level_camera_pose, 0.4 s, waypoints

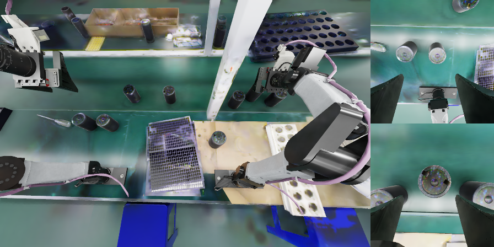R 371 494 391, -1 72 70, 100 1 1, 87. L -425 332 268, 0 90 43, 100 0 0, 86. Camera 618, -1 93 37, 100 2 0
R593624348499572570600501501087 L394583317500590543600500500086

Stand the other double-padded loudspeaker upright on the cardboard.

R593625348498572569600502502087 L393580317501589545600500498087
